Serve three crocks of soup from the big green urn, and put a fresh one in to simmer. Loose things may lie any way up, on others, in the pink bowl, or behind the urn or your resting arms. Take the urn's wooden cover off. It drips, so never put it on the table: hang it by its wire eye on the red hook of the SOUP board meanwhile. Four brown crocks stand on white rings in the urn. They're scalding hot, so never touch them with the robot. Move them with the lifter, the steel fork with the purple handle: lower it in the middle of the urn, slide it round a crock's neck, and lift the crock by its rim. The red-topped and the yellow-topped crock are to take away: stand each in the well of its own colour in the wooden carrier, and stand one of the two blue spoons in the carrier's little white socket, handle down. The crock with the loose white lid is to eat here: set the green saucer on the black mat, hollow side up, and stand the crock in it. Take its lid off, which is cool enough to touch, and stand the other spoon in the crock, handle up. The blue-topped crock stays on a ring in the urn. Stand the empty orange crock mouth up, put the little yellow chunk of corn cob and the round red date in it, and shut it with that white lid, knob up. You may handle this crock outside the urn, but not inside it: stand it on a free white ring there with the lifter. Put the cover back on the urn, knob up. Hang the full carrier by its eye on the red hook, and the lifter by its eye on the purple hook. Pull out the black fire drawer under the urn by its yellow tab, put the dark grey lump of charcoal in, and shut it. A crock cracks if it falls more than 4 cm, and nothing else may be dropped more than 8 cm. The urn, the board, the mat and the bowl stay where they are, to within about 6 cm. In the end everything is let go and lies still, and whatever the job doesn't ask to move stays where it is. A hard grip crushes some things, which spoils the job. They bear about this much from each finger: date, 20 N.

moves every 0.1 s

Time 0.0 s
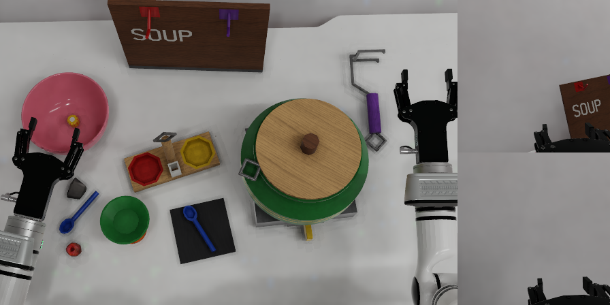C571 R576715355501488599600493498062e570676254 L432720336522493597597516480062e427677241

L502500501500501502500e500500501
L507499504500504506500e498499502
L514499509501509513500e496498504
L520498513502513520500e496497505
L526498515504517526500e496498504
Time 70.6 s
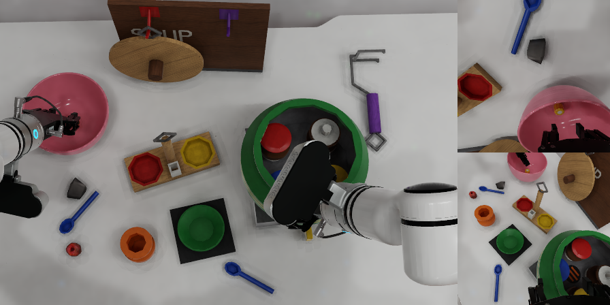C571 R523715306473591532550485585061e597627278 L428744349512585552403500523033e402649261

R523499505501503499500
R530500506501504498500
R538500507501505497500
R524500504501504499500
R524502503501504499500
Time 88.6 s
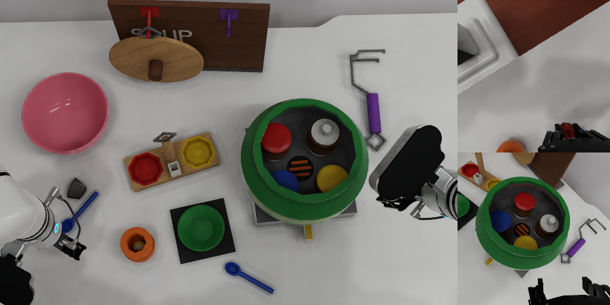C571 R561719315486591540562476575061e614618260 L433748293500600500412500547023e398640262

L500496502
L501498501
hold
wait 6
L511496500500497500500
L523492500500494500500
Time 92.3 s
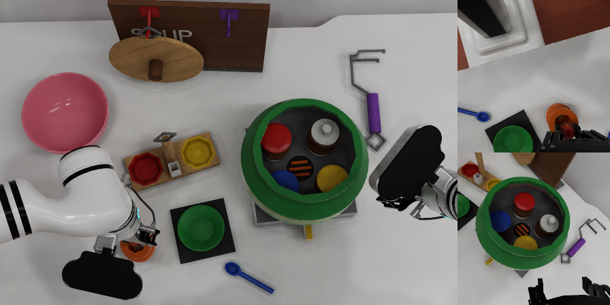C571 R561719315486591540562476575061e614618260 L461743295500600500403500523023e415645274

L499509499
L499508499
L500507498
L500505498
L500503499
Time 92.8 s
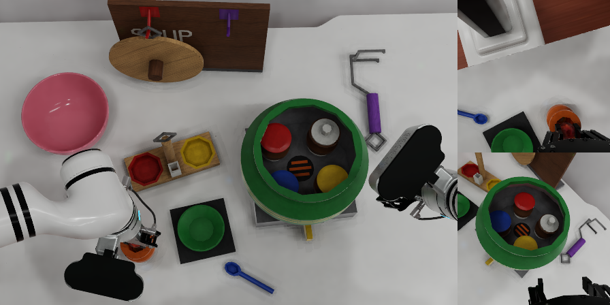C571 R561719315486591540562476575061e614618260 L461745294500600500403500523023e415646274

hold
hold
hold
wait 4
R501501509501504501473 L499500499500500499514
R502501517502508503473 L499500499500500499509
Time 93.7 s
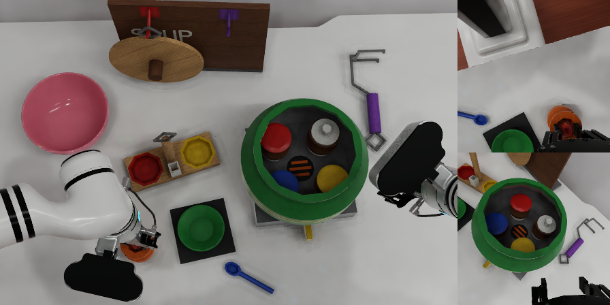C571 R561719317487590542566477572044e613620261 L461746294500600500403500523029e415647274

R503503526503512505482 L499499500500500500505
R504505531503514506500
R503509532503515507500 L501491501
R502511532503516507500 L500484500
R502516529503515507500 L493475502502500499500
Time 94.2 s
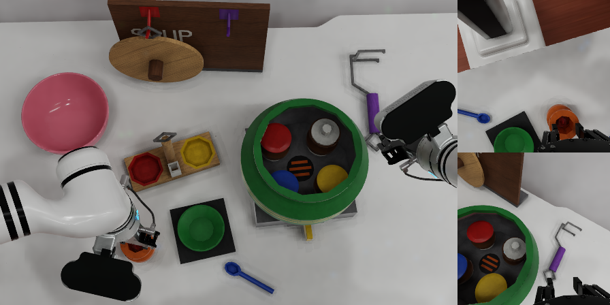C571 R563723334489586550585482550034e611629263 L461741294501600500403501523032e413644274

R501518527503514507500 L486469502503500499500
R500514515502509505500 L487478501
R499513511502507504500 L482483501503499500500
R501516514502510504500 L475481501505499499500
R501518515502511504500 L469478503506499498500
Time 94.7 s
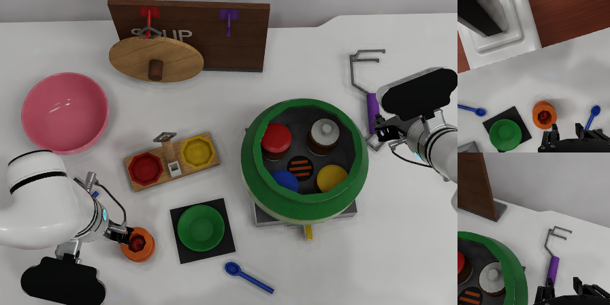C571 R564730343492583556594488531034e607640264 L452729294502600507403501523032e403636269

R499521513502511505500 L468479503507499498500
R500522511502510505500 L469482502506499499500
R499520508502508504500 L474485501505500499500
R499513505501506503500 L482489501504500499500
R499513504501506503500 L487493500
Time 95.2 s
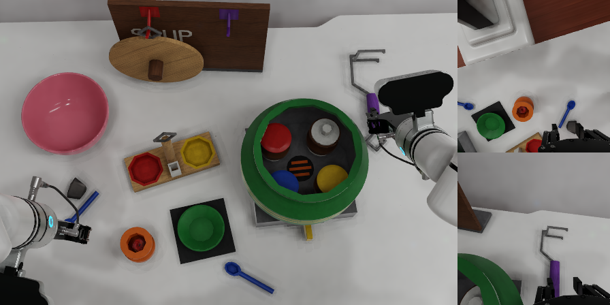C571 R565739349496580559599494516034e601651263 L440722295504599516403500523032e391628258

R500513505502506503500 L491494500502499499500
R499514503501505503500 L493495500
R499511503501505502500 L493496500
R499508503501504502500 L495496501501500500500
R499507501 L496497500
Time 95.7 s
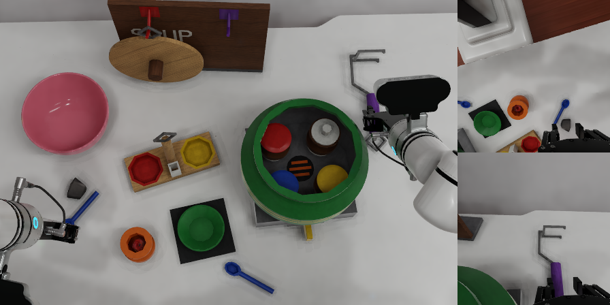C571 R565744351498579561600497507034e597657262 L437720295505598518403501523032e388625255

R500506501500503501500 L498499500
R500506501500504502500
R499508501500503502500
R500506501
R499503500
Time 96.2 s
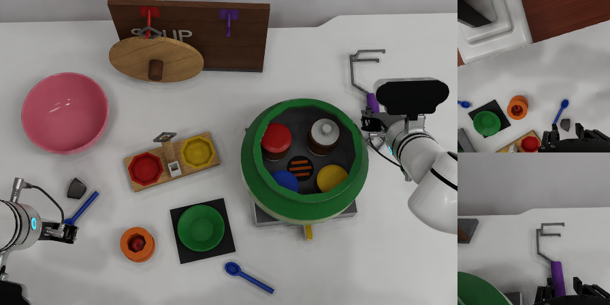C571 R565747351499579561600499503034e595659262 L437720295505598518403501523032e388625254

hold
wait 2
R500507505
R501513510
R498516513
R496517515
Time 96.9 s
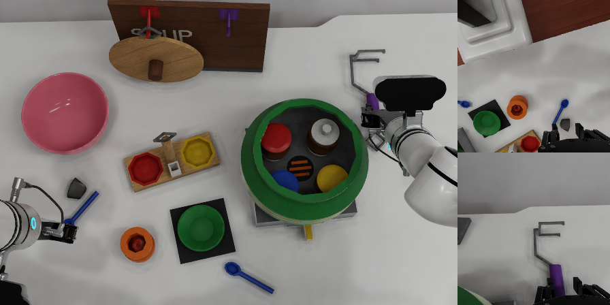C571 R566753355499579561600499502034e591660265 L436720295505598518403501523032e388625254

R495514513
R495510511
R496506507
R497503504
R497501502501500500494
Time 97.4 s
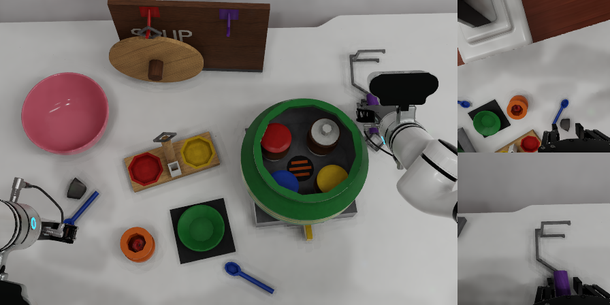C571 R565757359499579562600499502033e585661268 L436720295505598518403501523032e388625254

R498500501500500500494
hold
hold
hold
hold
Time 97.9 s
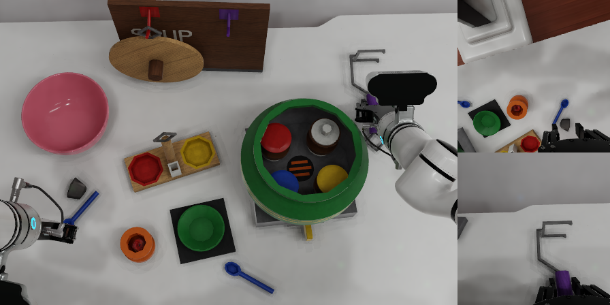C571 R564757359499579562600500503029e585661268 L436720295505598518403501523032e388625254

R500499501500500500471
R500500501500500500471
R500500500500500500481
R499500500500500500481
R499500500500500500481
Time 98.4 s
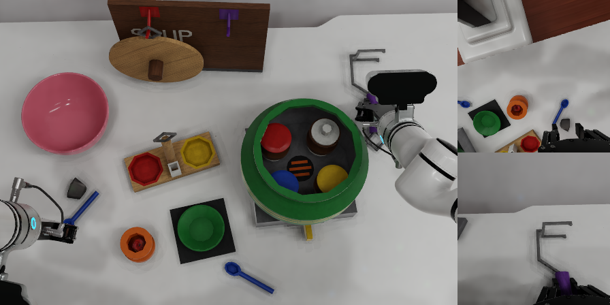C571 R565757359499579562600499503020e585661268 L436720295505598518403501523032e388625254

R500495500
R500489500
R502481500
R504475500
R504478500
